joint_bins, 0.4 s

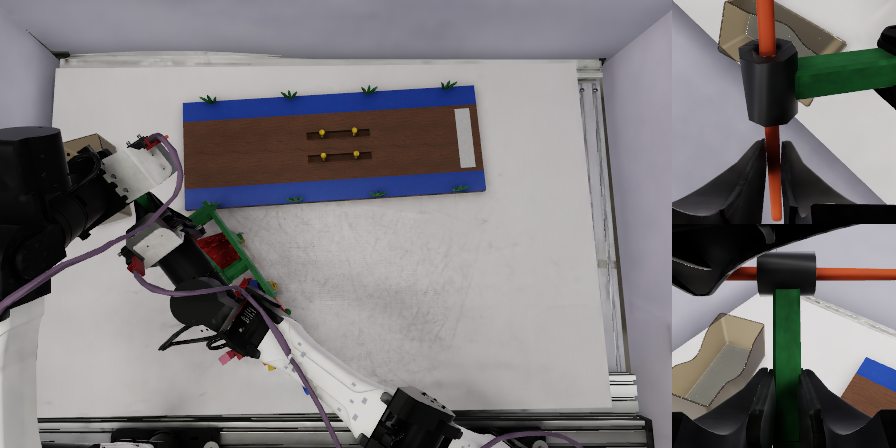R joints 59 142 119 28 21 -3, 424 269 224, 78 61 9, 61 -79 2, 14. L joints -4 109 123 -73 -7 55, 436 330 262, 51 10 -86, -71 -52 -48, 6. Camera 310 -6 841, 13 -1 -99, 0 -100 1

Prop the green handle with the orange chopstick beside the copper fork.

128 128 128 128 129 128 0 127 131 132 126 127 127 0
